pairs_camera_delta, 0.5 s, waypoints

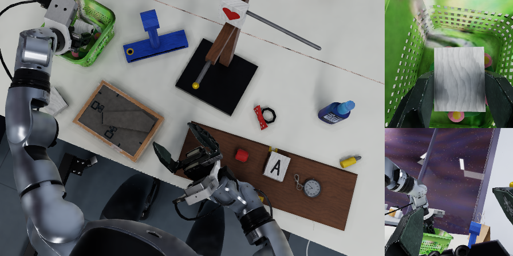R -33 17 665, -59 -66 -47, 81 -43 -41, 78. L -262 -221 848, 23 -36 90, 93 37 -9, 44. Camera 833, 0 -19 -98

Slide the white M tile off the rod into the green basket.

R: position x=+0 y=+0 z=+0 rotation rx=+0.0 ry=+0.1 rz=-0.1 grip=-1 | L: position x=+0 y=-1 z=+1 rotation rx=-0.3 ry=-1.1 rz=+0.2 grip=+16
